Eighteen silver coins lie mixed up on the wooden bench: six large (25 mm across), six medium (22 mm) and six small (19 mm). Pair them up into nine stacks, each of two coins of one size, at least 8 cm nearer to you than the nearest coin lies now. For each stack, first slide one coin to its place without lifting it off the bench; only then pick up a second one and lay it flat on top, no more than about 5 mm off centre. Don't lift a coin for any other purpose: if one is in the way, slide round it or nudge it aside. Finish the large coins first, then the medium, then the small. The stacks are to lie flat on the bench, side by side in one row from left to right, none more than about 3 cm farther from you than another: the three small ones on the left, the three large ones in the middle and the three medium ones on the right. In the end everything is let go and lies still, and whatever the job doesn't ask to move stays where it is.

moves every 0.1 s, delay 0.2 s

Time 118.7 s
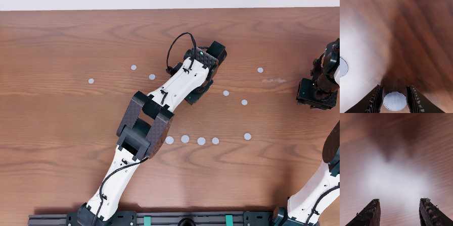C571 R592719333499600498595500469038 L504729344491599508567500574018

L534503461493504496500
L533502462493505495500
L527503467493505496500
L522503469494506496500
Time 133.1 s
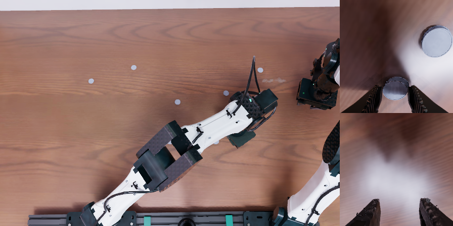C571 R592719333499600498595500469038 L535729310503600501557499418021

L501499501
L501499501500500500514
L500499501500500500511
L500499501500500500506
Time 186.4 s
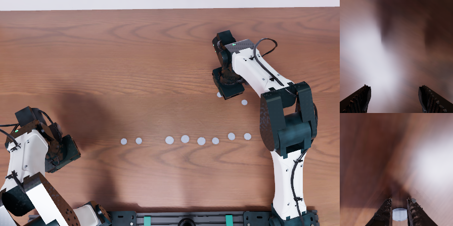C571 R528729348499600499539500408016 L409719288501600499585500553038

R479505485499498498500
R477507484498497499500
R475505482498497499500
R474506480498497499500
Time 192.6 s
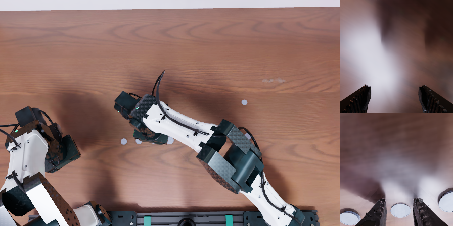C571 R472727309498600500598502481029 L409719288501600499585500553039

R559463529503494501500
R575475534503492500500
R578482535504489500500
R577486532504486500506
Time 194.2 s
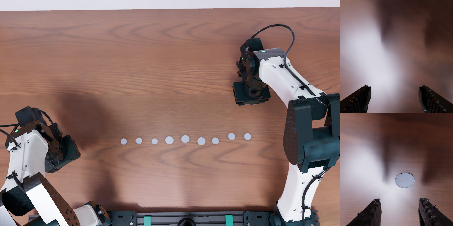C571 R547725337499600495599502513037 L409719288501600499585500553039

R508509503
R508511499
R508510499
R509508499
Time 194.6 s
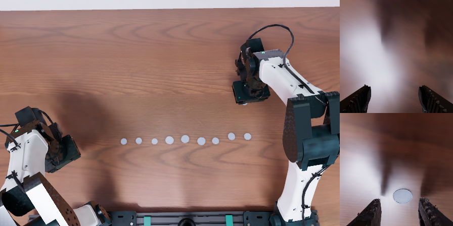C571 R547728340498600498599502516037 L409719288501600499585500553039

R508508500
R508507500
R508507500
R509506500
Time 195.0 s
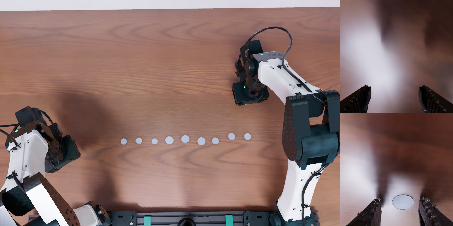C571 R547729339498600498599502516037 L409719288501600499585500553039

R508506499
R508506499
R508506499
R508506499
R508507499
R508506499500501498472
R508506499500501498472
R506506497499501499488
R506506497498500499492
R506506496498501499492
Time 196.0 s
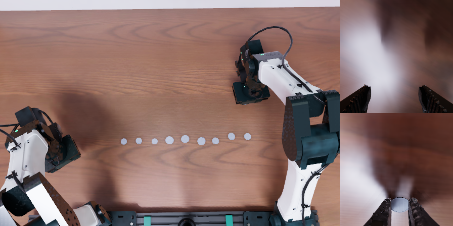C571 R548729340500600500599500516018 L409719288501600499585500553039

R506506497498501499492
R501485507504500501490
R495463518511500503490
R487456511509497503490
R480449505507495502490
R461449494507489502490
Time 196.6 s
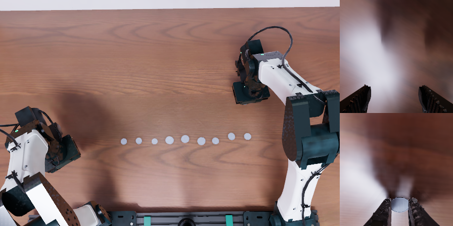C571 R547727341499600501599501516018 L409719288501600499585500553039

R443453487507483502490
R430463479507480502490
R426471475506479503490
R427482472504479502490
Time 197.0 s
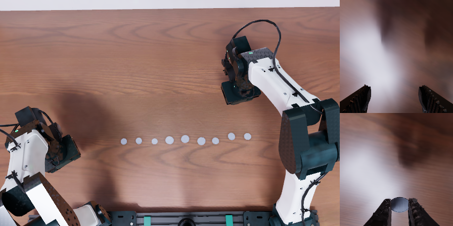C571 R531718335498600502595501533018 L409719288501600499585500553039

R428490469502480501490
R429494469501480500490
R428499471501480500490
R429500471501480500490
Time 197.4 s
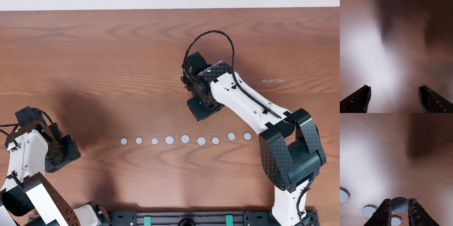C571 R506716323497600502582501557018 L409719288501600499585500553039

R429497470501480500490
R436494475502483501490
R444494480502485501490
R462499488502490501490
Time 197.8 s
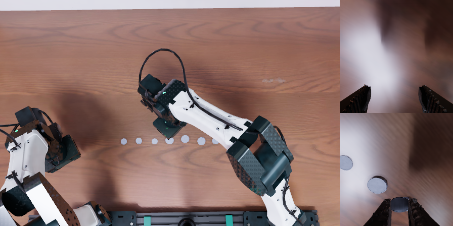C571 R485718312498600500567501574018 L409719288501600499585500553039

R475502494502493501490
R489504498501496500490
R496505500
R500506500501499499490
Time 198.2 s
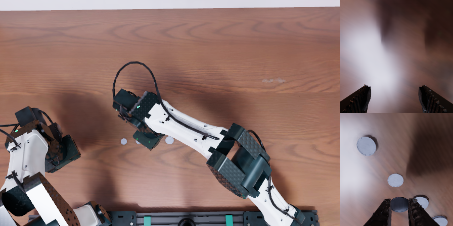C571 R473721306499600500558501581018 L409719288501600499585500553039

R502508499
R504509497
R503507498
R501503499
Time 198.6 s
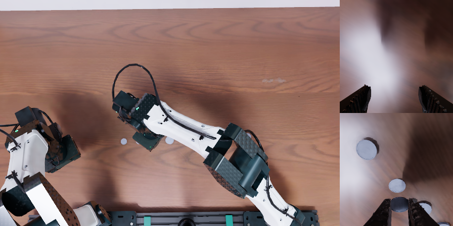C571 R474723306499600500558501582018 L409719288501600499585500553039

hold
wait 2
R498505499
R496508499
R496510500
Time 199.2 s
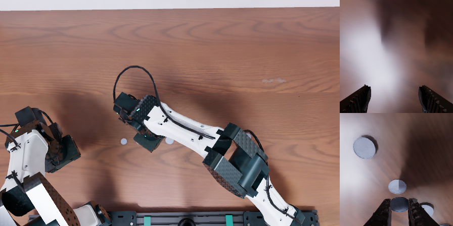C571 R473724306499600500558501582018 L409719288501600499585500553039

R497510501
R498507502500499499490
R500505501
R500502501
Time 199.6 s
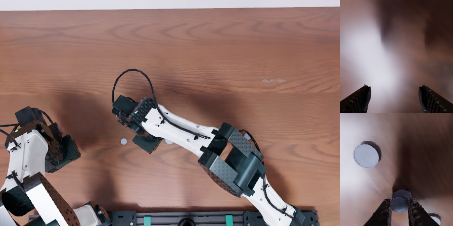C571 R472728305500600499557501582018 L409719288501600499585500553039

hold
hold
hold
R499500501500500500514
R499500502500500500512
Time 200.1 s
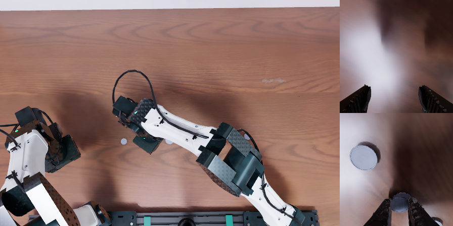C571 R473729305501600499557501582018 L409719288501600499585500553039

R499500501500500500508
R499499502
R499498502
R499498502
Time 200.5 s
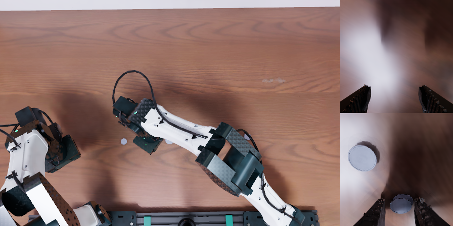C571 R473729305501600498557501582029 L409719288501600499585500553039

R500502501500500500500
R501505501499500499500
R501505500
R500505501
R501505501
R501505501
R501505501
R501505501
R501505501
R501505501
R493482506503500504500
R486459511507500510500
R499455508505503508511
R512451504504506506511
R538452500503513504509
R563461497501520502500
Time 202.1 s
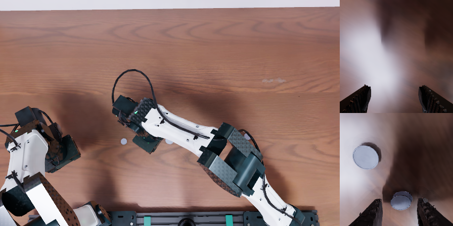C571 R472724305498600501557501582039 L409719288501600499585500553039

R579466499500527502507
R581466502502530503505
R579465502503531503507
R578466501504530503505
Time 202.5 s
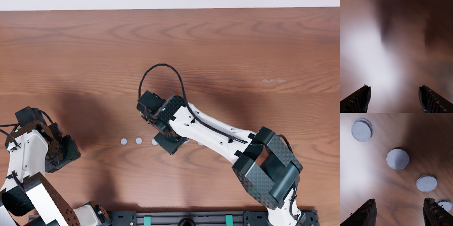C571 R497716303501600498573501568047 L409719288501600499585500553039

R579472499503530503507
R581477498503530502505
R582485496502530501506
R581490495502529501500
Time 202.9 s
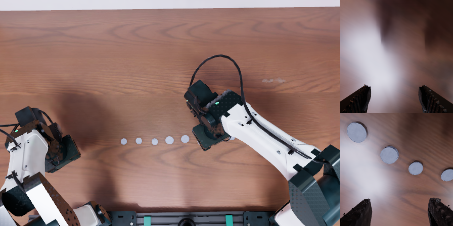C571 R523709303499600500591501542056 L409719288501600499585500553039

R581493494502528500500
R581494493502526500500
R571496493502521499500
R562497493502517499500
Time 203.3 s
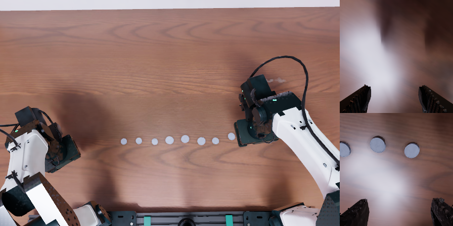C571 R551708303499600501600501508060 L409719288501600499585500553039

R543502494501511499500
R530506494500507499500
R515508495500503499500
R509510496499501499500
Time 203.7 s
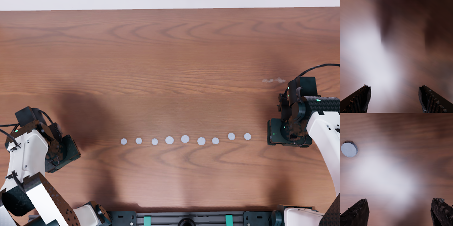C571 R567710301499600499600501491060 L409719288501600499585500553039

R505509497
R505508498
R505504498
R505502497
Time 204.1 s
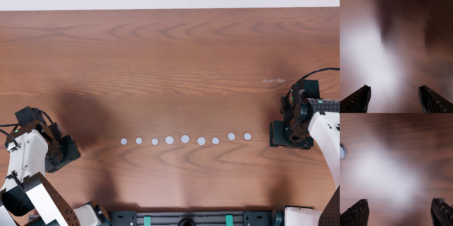C571 R568714301499600498600501491060 L409719288501600499585500553039

R505500498
R505499499
R505498499
R505498499
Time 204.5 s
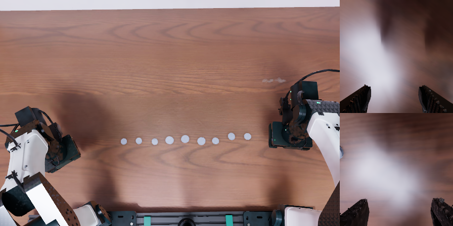C571 R568715301499600498600501492060 L409719288501600499585500553039

R505498499
R505498499
R505498499
R505498499
R503498500
R502497500
R501497500
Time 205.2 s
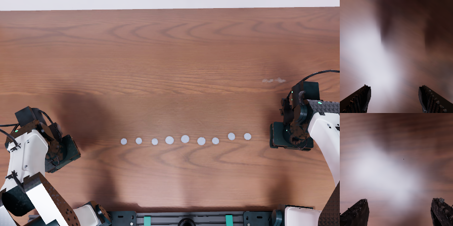C571 R569715300499600497600501490060 L409719288501600499585500553039

R501497500
R501497500
R501497501
R501497501
R501497501
R501497501
R501497501
R500498500
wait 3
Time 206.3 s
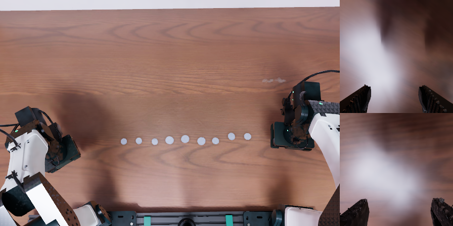C571 R569715300499600498600500490060 L409719288501600499585500553039

hold
hold
hold
hold
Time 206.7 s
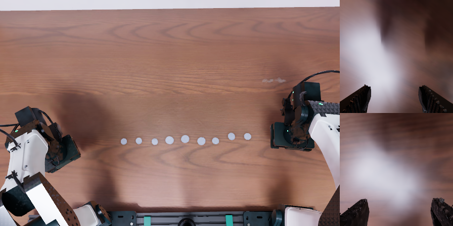C571 R569715300499600498600500490060 L409719288501600499585500553039

hold
hold
hold
hold
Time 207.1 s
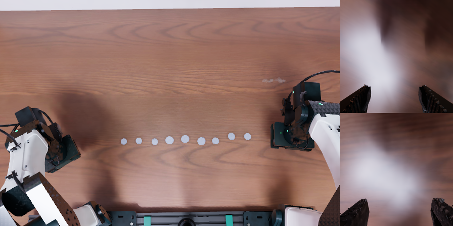C571 R569715300500600498600500490060 L409719288501600499585500553039

hold
hold
hold
hold
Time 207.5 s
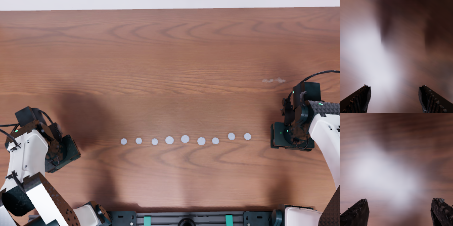C571 R569715300500600498600500490060 L409719288501600499585500553039

done
